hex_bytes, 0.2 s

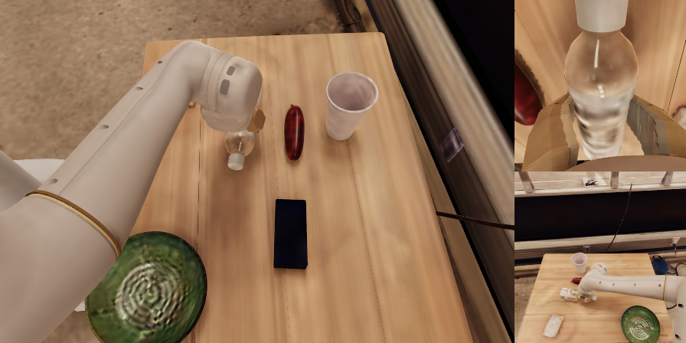R -36 637 442, 5 94 35, -99 1 13, 68. Camera 680, -1 89 46, 100 1 0

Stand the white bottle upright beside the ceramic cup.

7707C760685D8BD737DF4
